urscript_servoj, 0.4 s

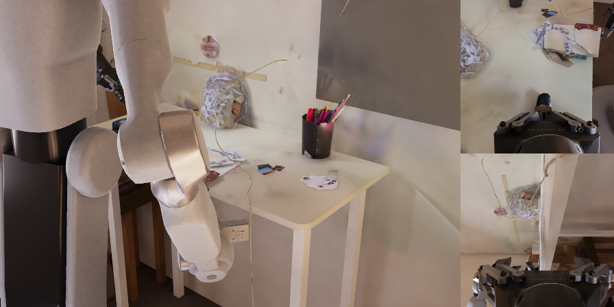R joints -112 59 21 82 92 -13 -60, 225 -216 6, 85 53 0, 1 -1 -100, 102. L joints 23 -36 27 -89 -20 19 66, 451 116 95, -2 -64 -77, -100 4 0, 0. Camera -837 -779 596, 84 38 -39, 41 -91 0
servoj([-1.9558, 1.0354, 0.3655, 1.4375, 1.6057, -0.2340, -1.0447]) # right
rq_move(0) # right
servoj([0.4070, -0.6289, 0.4757, -1.5562, -0.3446, 0.3239, 1.1483]) # left
rq_move(255) # left

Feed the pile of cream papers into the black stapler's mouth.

servoj([-1.9545, 1.0354, 0.3641, 1.4349, 1.6031, -0.2376, -1.0430]) # right
rq_move(99) # right
